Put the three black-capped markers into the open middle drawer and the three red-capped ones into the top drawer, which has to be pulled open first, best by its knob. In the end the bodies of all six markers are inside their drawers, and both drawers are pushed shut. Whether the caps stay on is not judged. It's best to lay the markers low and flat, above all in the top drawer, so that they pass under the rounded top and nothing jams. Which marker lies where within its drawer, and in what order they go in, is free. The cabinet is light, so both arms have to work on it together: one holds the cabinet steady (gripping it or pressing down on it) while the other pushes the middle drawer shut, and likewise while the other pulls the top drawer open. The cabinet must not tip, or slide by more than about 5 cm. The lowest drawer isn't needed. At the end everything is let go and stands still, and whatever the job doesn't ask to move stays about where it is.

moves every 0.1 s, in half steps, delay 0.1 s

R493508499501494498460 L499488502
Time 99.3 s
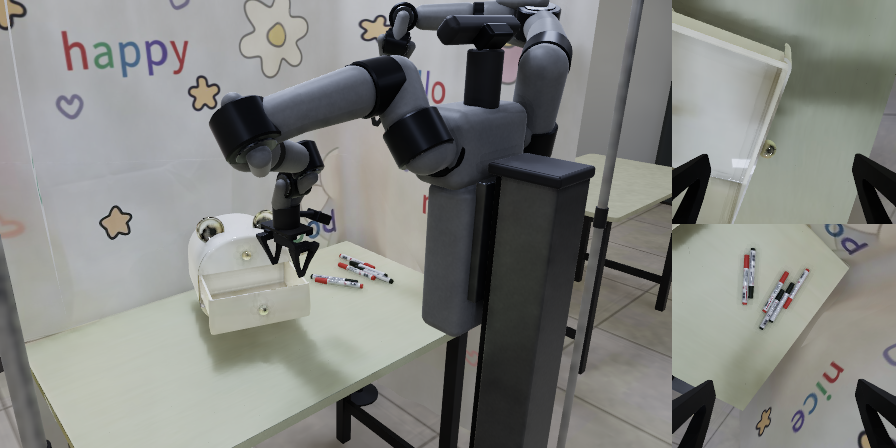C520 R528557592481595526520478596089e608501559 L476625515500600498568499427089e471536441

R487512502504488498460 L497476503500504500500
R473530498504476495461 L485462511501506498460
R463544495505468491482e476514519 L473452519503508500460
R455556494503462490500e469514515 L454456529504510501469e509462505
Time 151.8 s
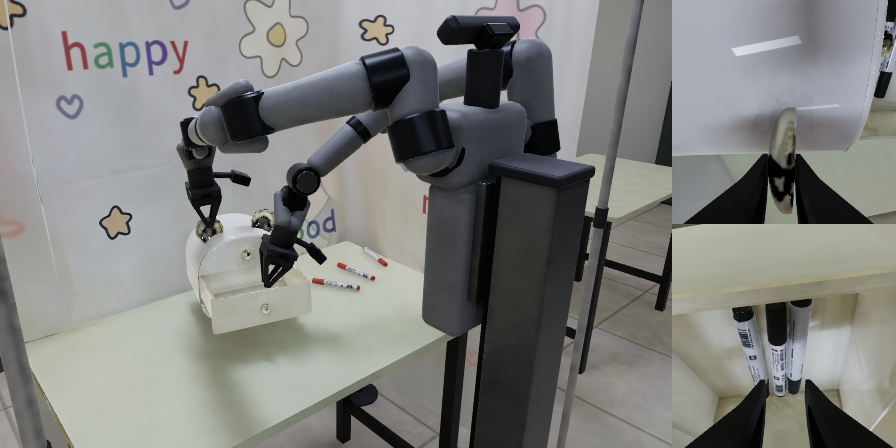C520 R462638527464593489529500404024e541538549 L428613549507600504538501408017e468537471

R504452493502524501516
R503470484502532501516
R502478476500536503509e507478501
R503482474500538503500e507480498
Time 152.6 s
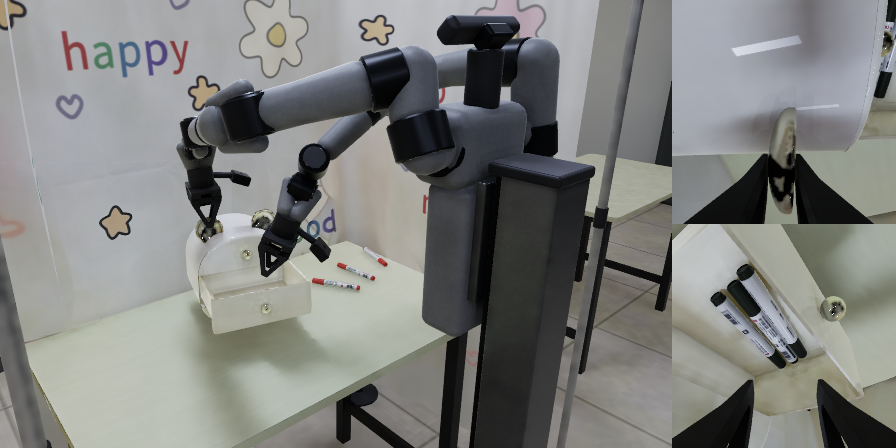C520 R464628520462592508482501402040e544529550 L428613549507600504538501408017e468537471

R502500470499538502500
R507506461497536500500
R506508458499536502500
R507508461499536502500e481512479
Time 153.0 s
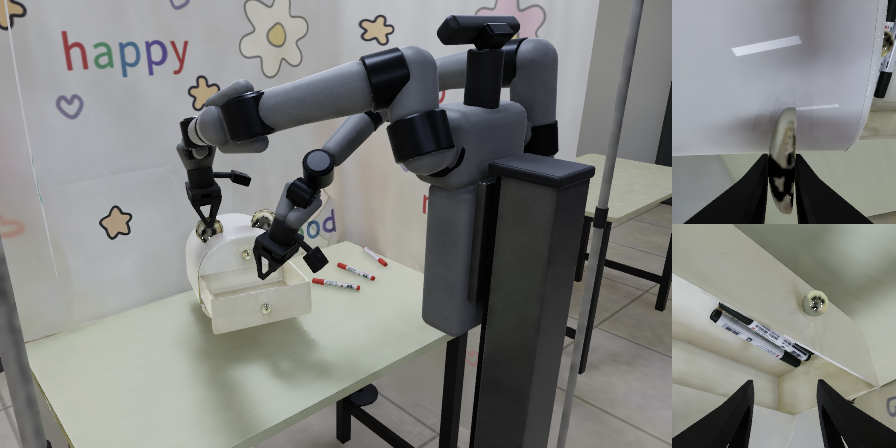C520 R465628516464591520455502411040e542531549 L428613549507600504538501408017e468537471

R509510461499536502500e479514475
R513512463500536500500
R512512461497536500500
R512512461498536499500
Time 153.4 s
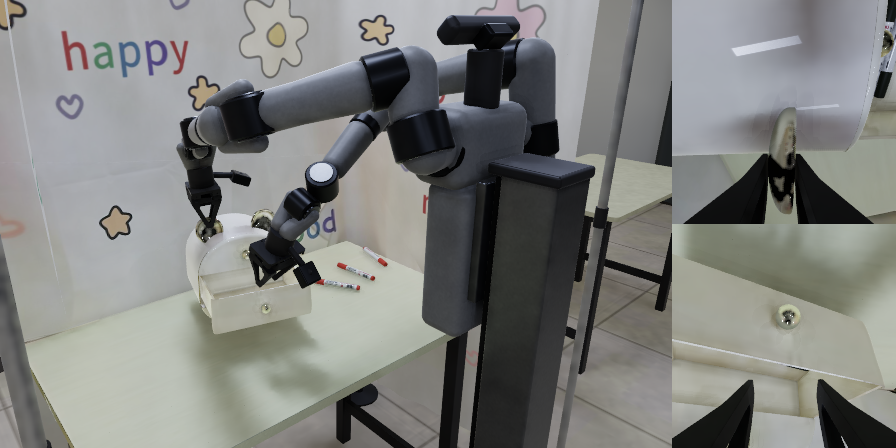C520 R465630509469590529432500426040e538535545 L428613549507600504538501408017e468537471

R510518467500534500500
R506522471499530502500
R503530487498518499500
R497532500498508499500
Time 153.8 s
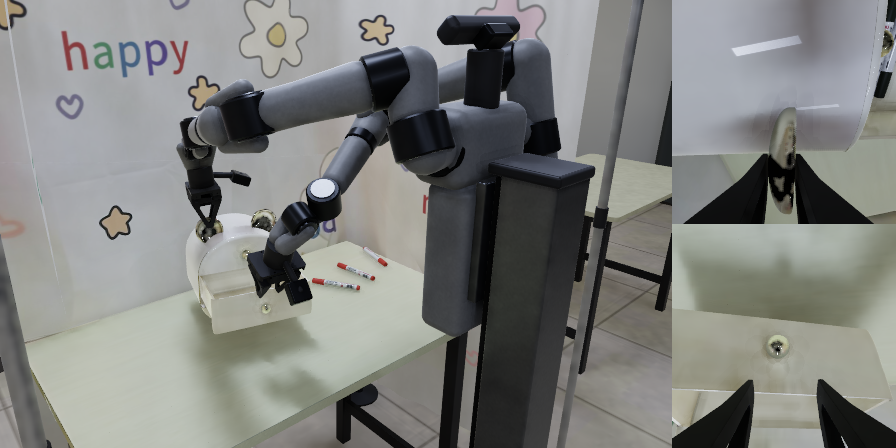C520 R467634504475590535418499443040e535541540 L428613549507600504538501408017e468537471

R489522522
R486512532
R480502543
R476500553
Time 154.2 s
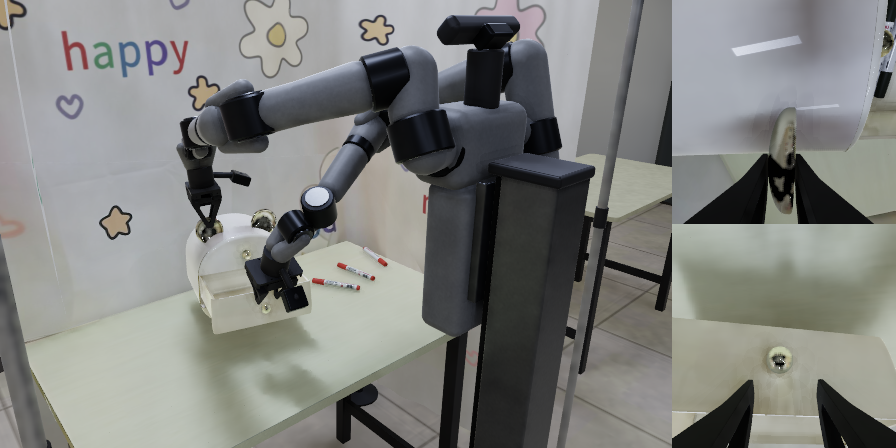C520 R465638508477591536417501444040e534544539 L428613549507600504538501408017e468537471

R471496562
R471496565
R468496572
R467496574
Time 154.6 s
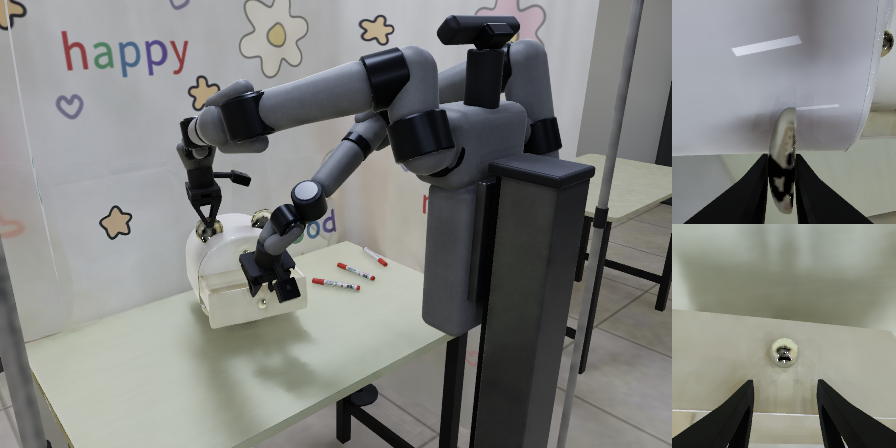C520 R461639518478591534417501445040e536544542 L428613549507600504538501408017e468537471

R466496571
R471496562
R480496543
R483496533
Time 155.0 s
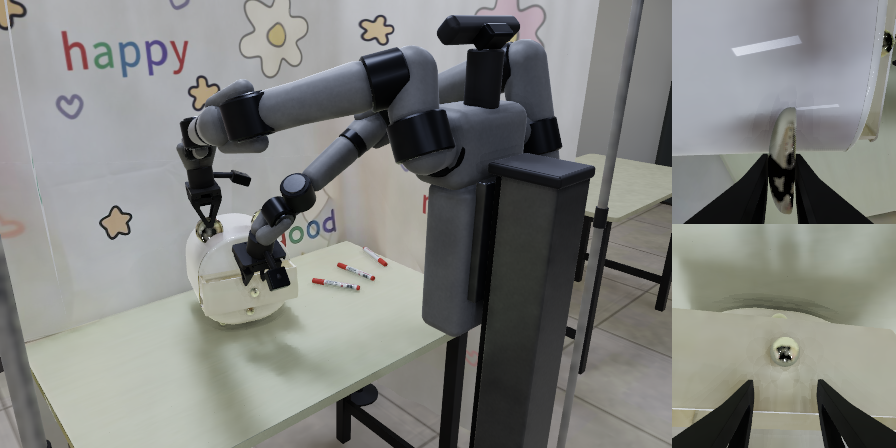C520 R455639530478591535416501445040e536544544 L428613549507600504538501408017e468537471

R483496530
R484496531
R489496519
R490496515
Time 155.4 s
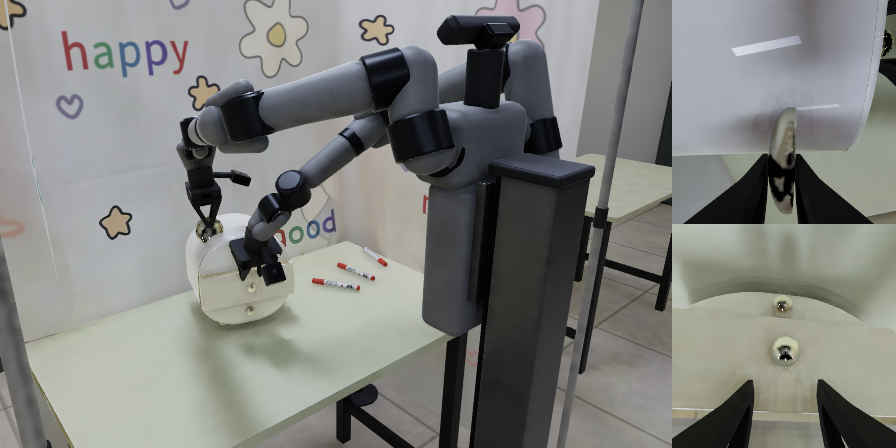C520 R453639535478591535416501445040e536545544 L428613549507600504538501408017e468537471

R490496515
R489496519
R490496515
R491496511
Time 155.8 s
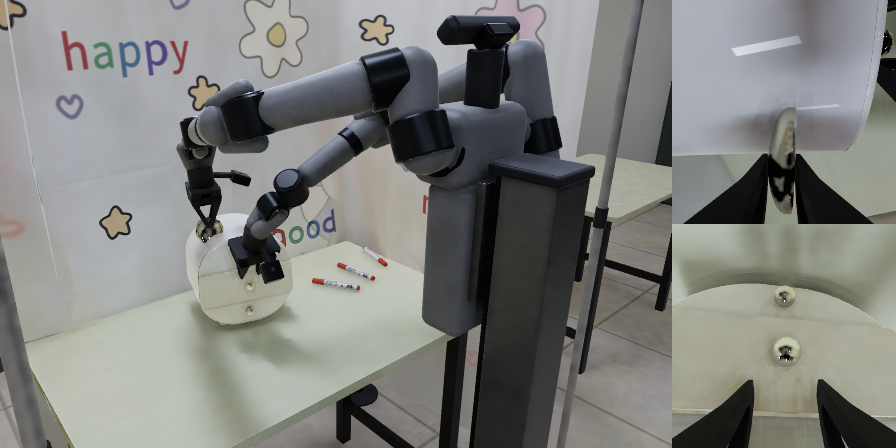C520 R452639538478591535416501446040e536545544 L428613549507600504538501408017e468537471

R491496511
R491496514
R492496509
R492494509
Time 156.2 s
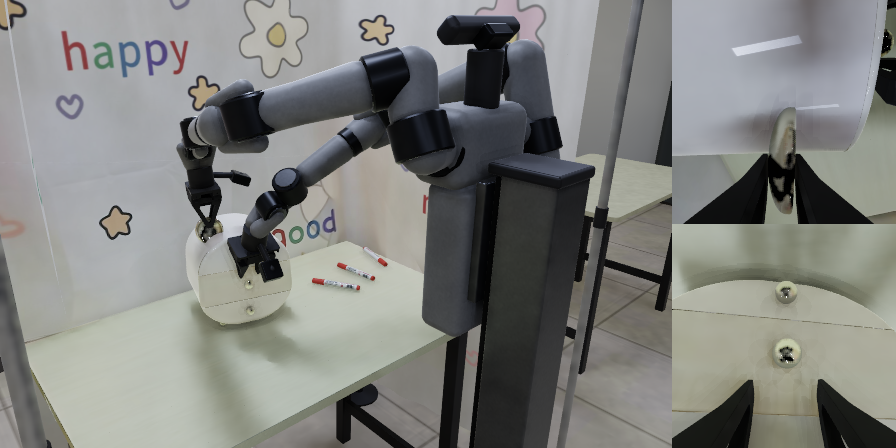C520 R451639540478591535416501445040e536546544 L428613549507600504539501408017e468537471

R494494508
R494494508
R494494508
R494494508
R493494505
R496496505
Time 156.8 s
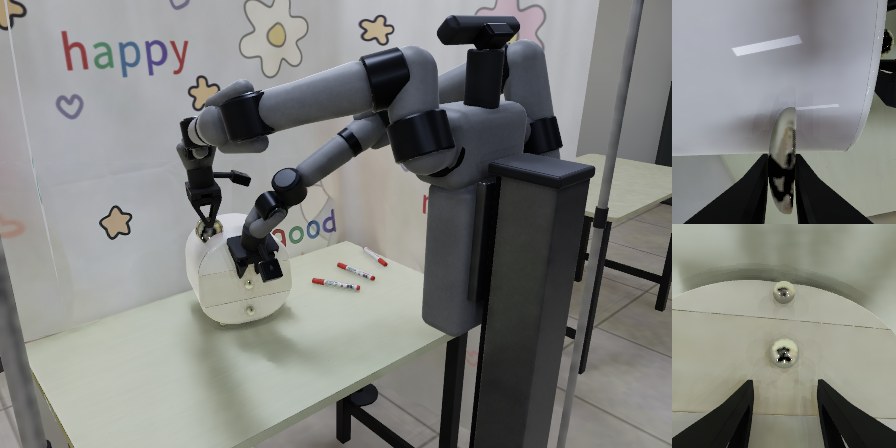C520 R451639539478591534416500445040e536546544 L428613549507600504539501408017e468537471

R498496506
R498496506
R499498504
R499498504
R500496503 L504502498
R501494498 L503502500
R504482495
R508472491
R508460494 L503502500
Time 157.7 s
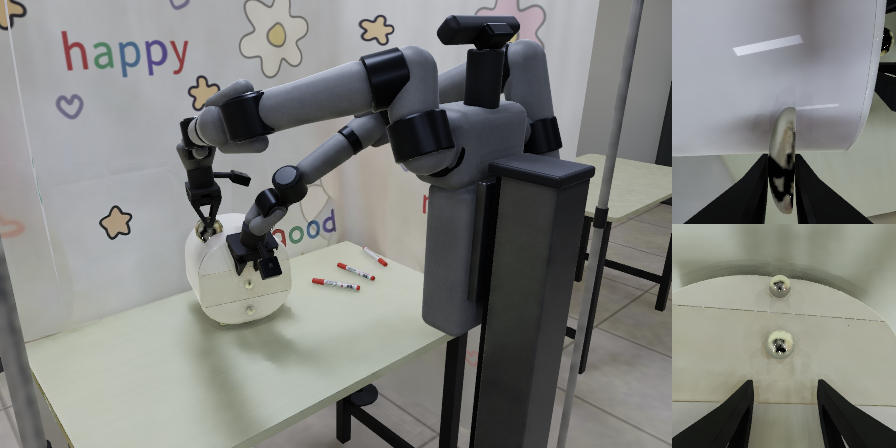C520 R450636539476591535417499445040e537544545 L428613549507600504539501408016e468537471

R508456496
R508466496
R510480495 L503502500
R510494495498500496473 L503502500
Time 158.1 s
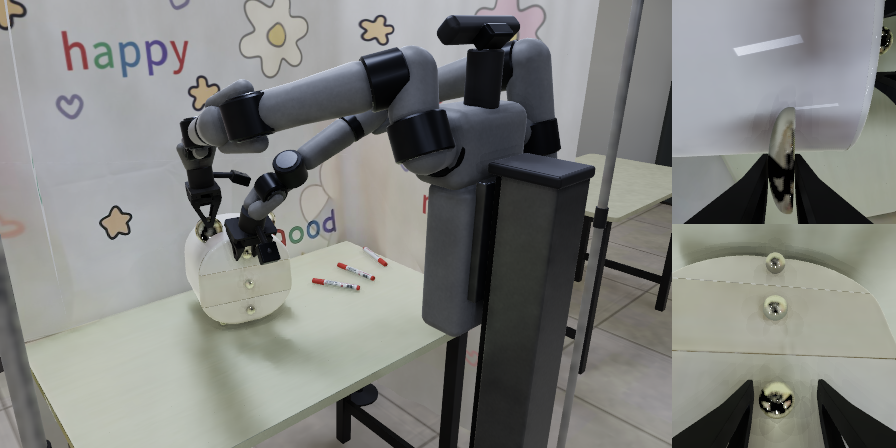C520 R449628540475590536416498445040e538539546 L428613549507600504539501408016e468537471

R510502495498500496473 L503502500
R509506492498500496486 L503502500
R506506487497498497494 L504502501
R506506487497498497493 L504502501
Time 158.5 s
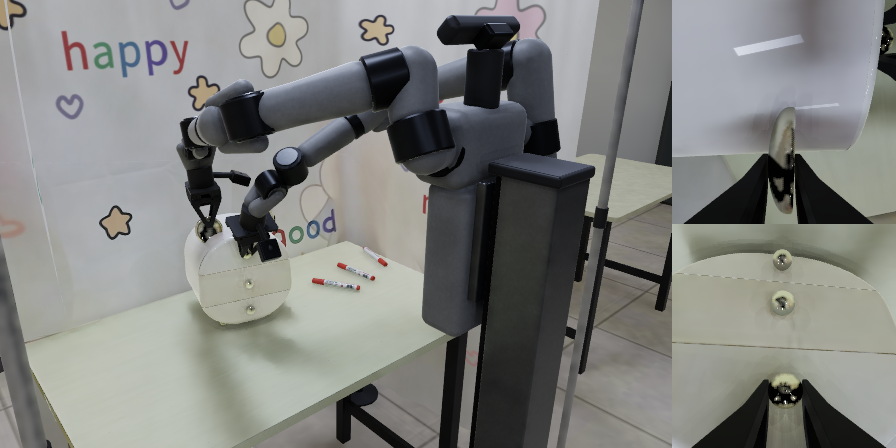C520 R450627540476590536416500446020e538538546 L428613549507600504539501408016e468537471

R506506487497498497493 L506502500
R505504491 L504502498
R505504491
R504504493 L503502500
R504504493 L503502500
R502502494 L503502500
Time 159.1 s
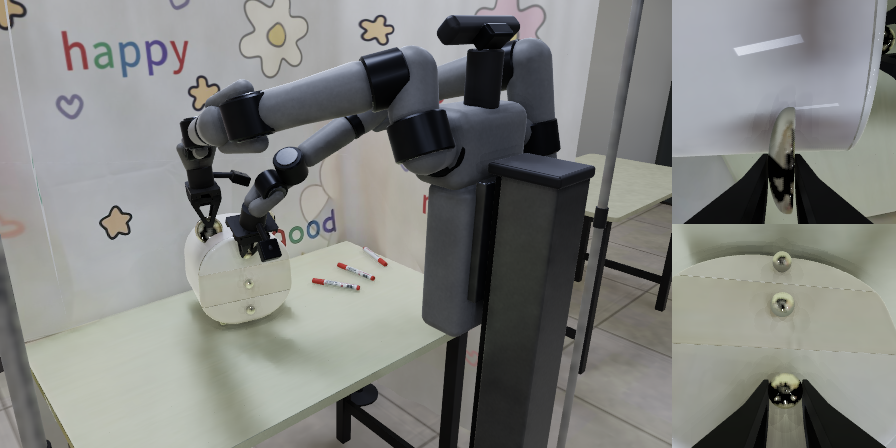C520 R450627540477590536416500446020e538537546 L428613549507600504539501408016e468537471

R501502496 L503502500
R503502497 L503502500
L504502501
L504502501
L504502501
R504502493 L504502498
R507502485 L506502500
R513500469
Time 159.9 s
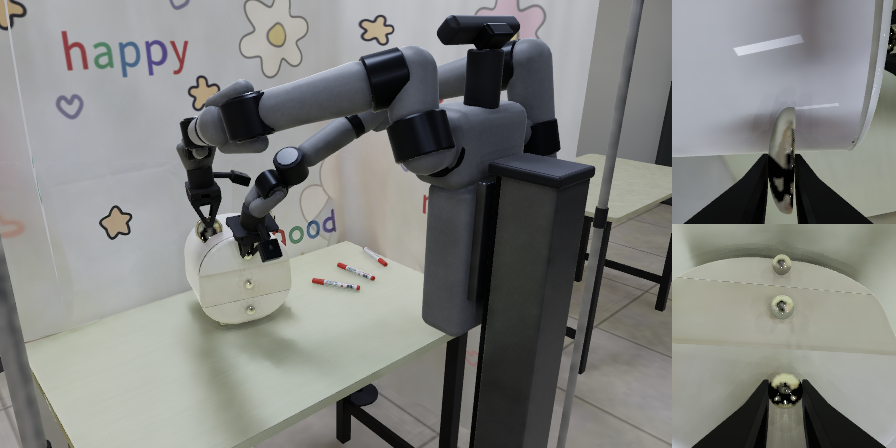C520 R451627539477591535416500445020e538537546 L428613549507600504539501408016e468537471

R519500459
R525500448
R526502444
R526500444
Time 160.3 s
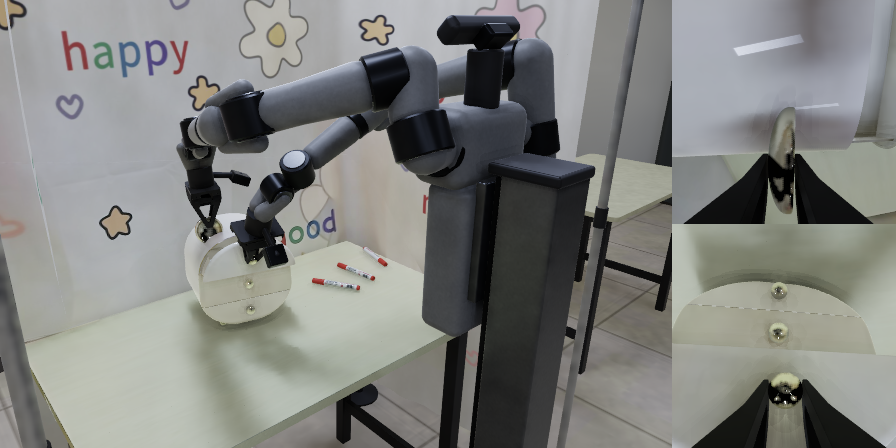C520 R455627530477591535416500445020e538536546 L428613549507600504539501408016e468537471

R525500445
R524500447
R519500453e490488478
R515500460e490490478
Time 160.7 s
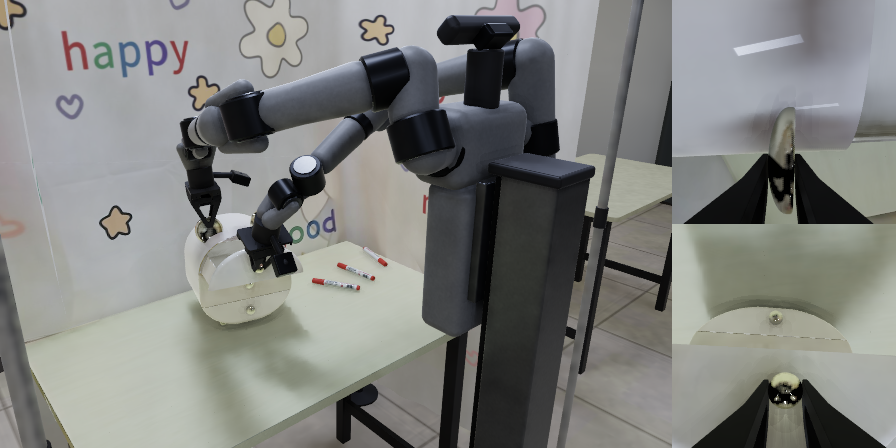C520 R461627520477591535416500446020e538535544 L428613549507600504539501408016e468537471

R511502468
R509502474
R508500478
R507500480
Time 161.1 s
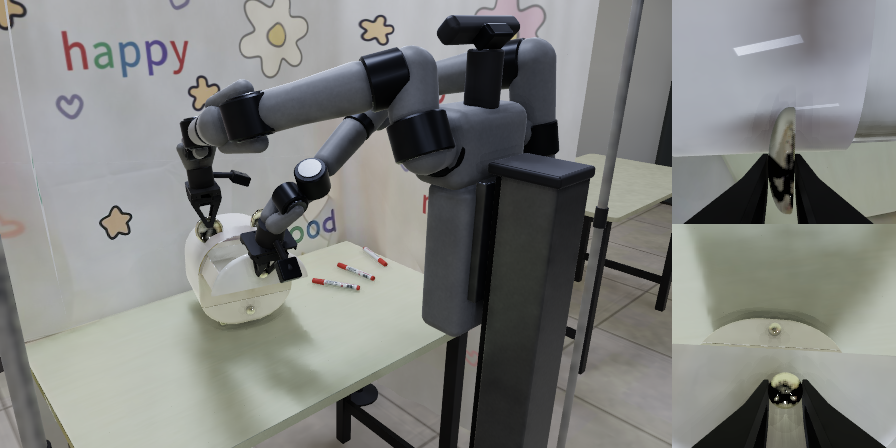C520 R463627514478591535416500446020e537534542 L428613549507600504539501408016e468537471

R504500483
R503500487
R503500487
R504500485
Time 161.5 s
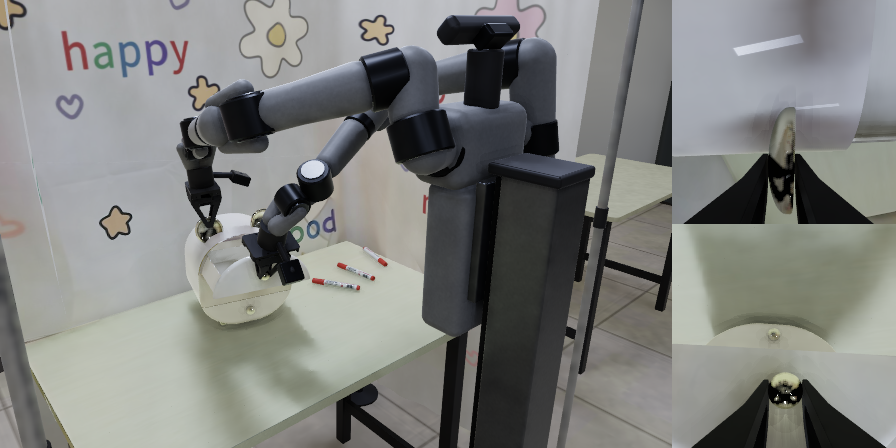C520 R464627512478591535416500446020e536534541 L428613549507600504539501408016e468537471

R504500485
R501500490502500501514
R498500496502500501513
R498500499502500501509
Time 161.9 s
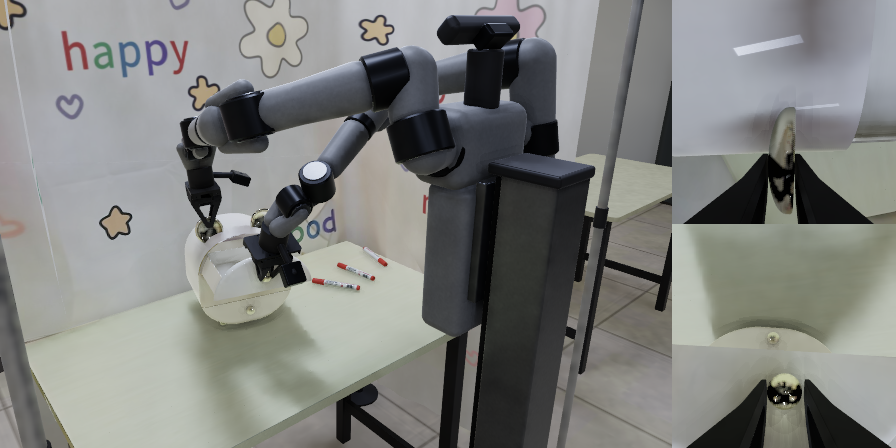C520 R465627509477591535416500445027e536534540 L428613549507600504539501408016e468537471

R499500504
R498500506
R499500504
hold
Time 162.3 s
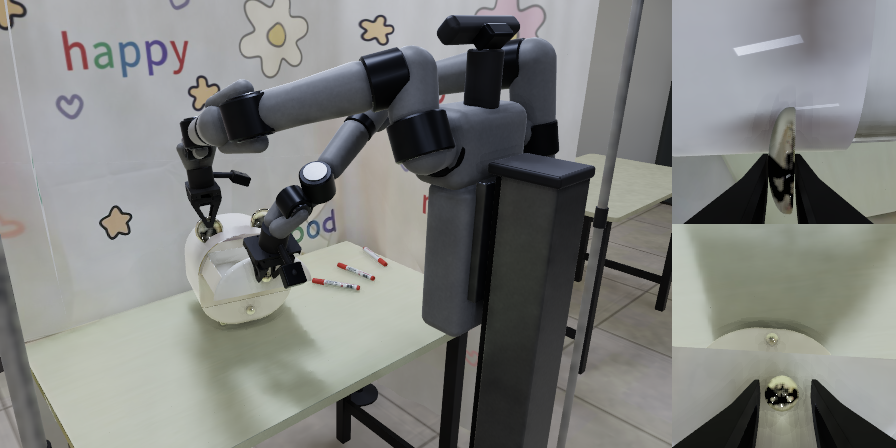C520 R465627509477591535416500445032e536534540 L428613549507600504539501408016e468537471

hold
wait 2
R504498493
R509498484
R525500477
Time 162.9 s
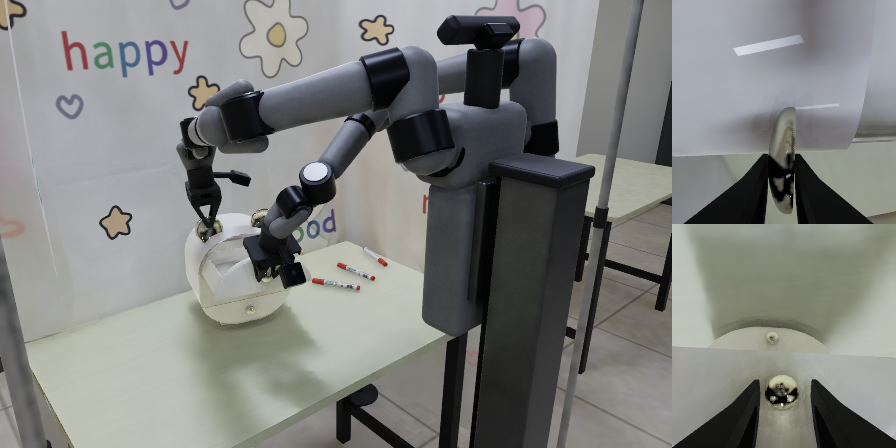C520 R465627509477591535416500446032e536534540 L428613549507600504539501408016e468537471

R539504478
R553512503500498497500
R557518525
R560522543500500500500
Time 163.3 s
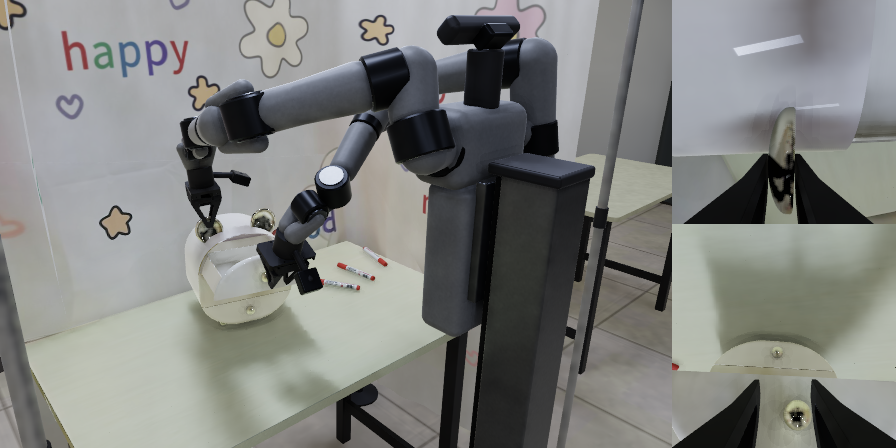C520 R474628504477591534417500444032e537533541 L428613549507600504539501408016e468537471

R560520540
R558518536
R558518536500500500500
R551516538498494499500e526480522
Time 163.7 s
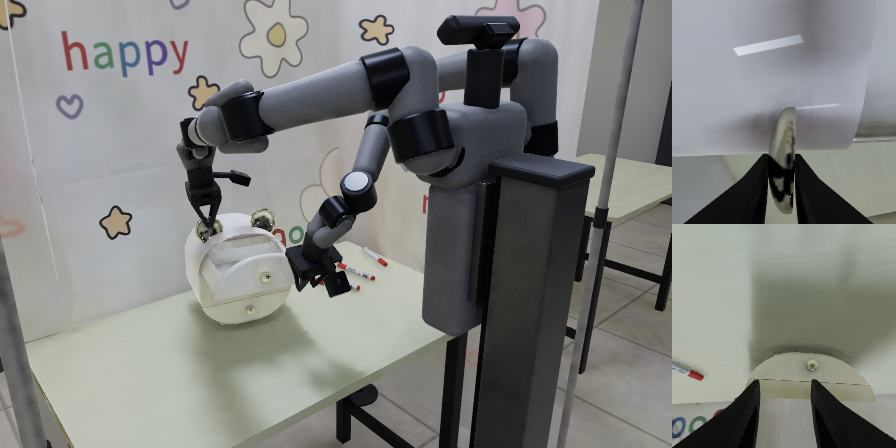C520 R487634511478592534417501444032e542532547 L428613549507600504539501408016e468537471

R546516539497490497500e529476522
R531510544494482495500
R524508546491474492500
R512506560492476494500
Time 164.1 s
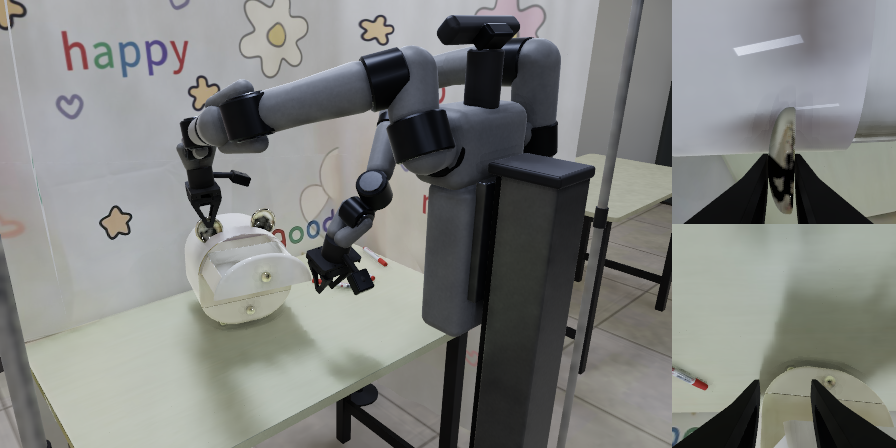C520 R496637517478594527424501434032e547528552 L428613549507600504539501408016e468537471

R511510567494480495500
R508516575495486496500
R507518579498490496500
R506518576498490496500
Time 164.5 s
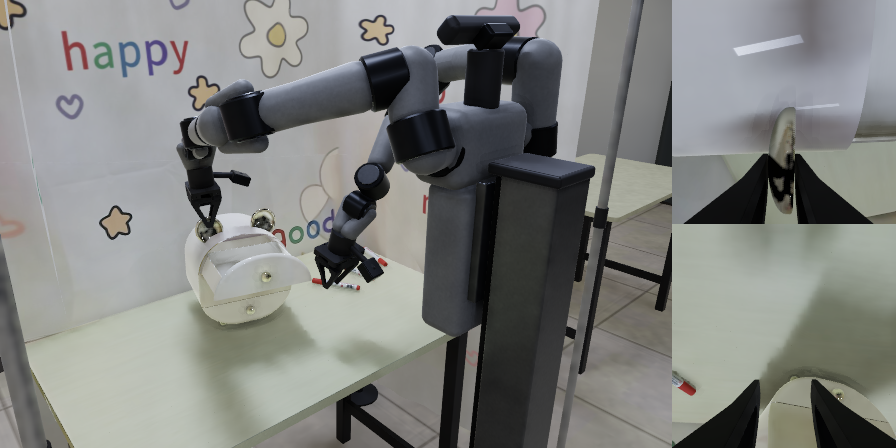C520 R499640529479596519435501424032e554525558 L428613549507600504539501408016e468537471

R508518575498488496500
R511520574498490496500
R512520576498490496500
R513522571495490496500
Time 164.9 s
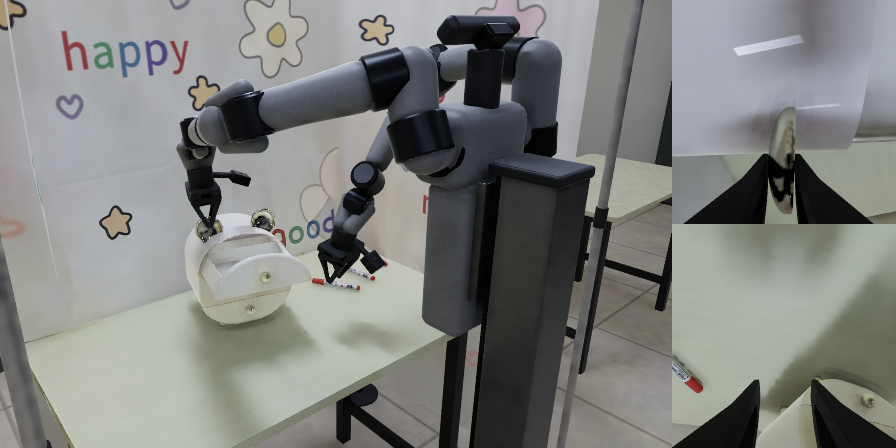C520 R501644544480597516442501419032e558525560 L428613549507600504539501408016e468537471

R513524571495490496500e523524525
R512524573498490496500e525528526
R512524570495490496500
R507520566495490496500
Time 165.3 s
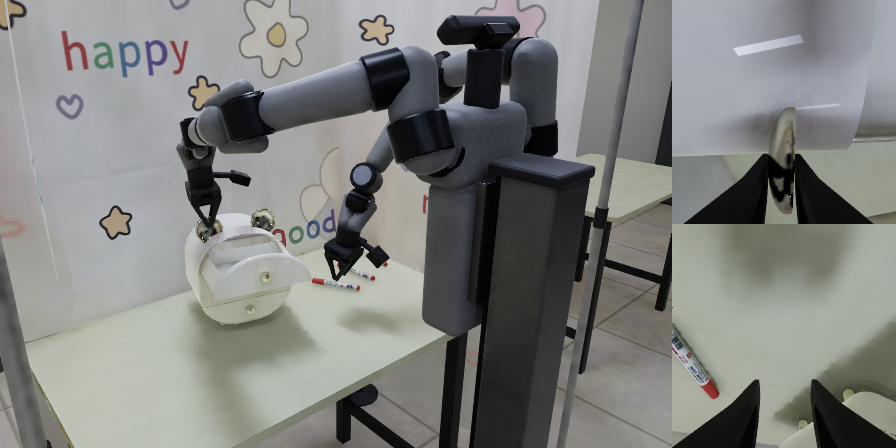C520 R504650558483598512449502414032e561529564 L428613549507600504539501408016e468537471

R509520567497490497500
R511522567497488495500
R517526567497488495500e510538516
R514524564497488495500e510540516
